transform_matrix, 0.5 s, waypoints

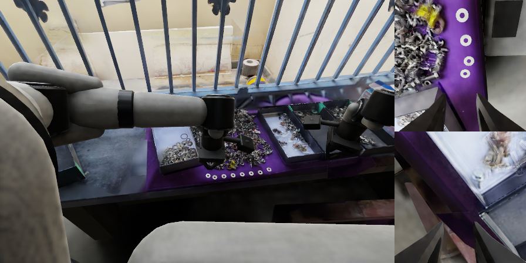R 434 -343 74, 1 0 -100, 89 -46 1, 32. L 397 26 67, 0 0 -100, -100 3 0, 32. Base. Camera 62 61 549, 69 1 -72, 2 -100 1
right matrix: 0.459 0.889 0.010 0.434 0.889 -0.459 -0.004 -0.343 0.001 0.011 -1.000 0.074; gripper: 0.032
left matrix: -0.027 -1.000 0.000 0.397 -1.000 0.027 0.004 0.026 -0.004 0.000 -1.000 0.067; gripper: 0.032
base: 0.000 0.000 0.000

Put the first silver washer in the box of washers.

right matrix: 0.458 0.889 0.011 0.434 0.889 -0.458 -0.004 -0.343 0.002 0.012 -1.000 0.074
left matrix: -0.024 -1.000 -0.004 0.398 -1.000 0.024 0.004 0.025 -0.004 0.004 -1.000 0.067
base: 0.018 -0.001 -0.007
